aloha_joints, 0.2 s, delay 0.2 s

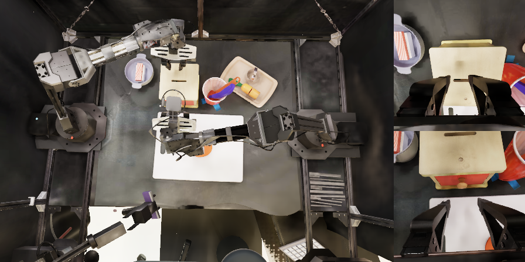R joints 9 45 -36 -41 90 104, 48 71 104, 67 -1 -74, -1 -100 0, 46. L joints 28 19 -13 1 86 -61, 209 83 158, -1 4 -100, -2 -100 -4, 28. Camera -201 -18 1019, 20 1 -98, 3 -100 -1
[0.485, 0.340, -0.232, 0.023, 1.507, -1.067, 0.49, 0.154, 0.781, -0.622, -0.707, 1.570, 1.816, 0.80]

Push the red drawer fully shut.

[0.489, 0.327, -0.247, 0.021, 1.505, -1.062, 0.48, 0.154, 0.781, -0.621, -0.707, 1.570, 1.817, 0.80]
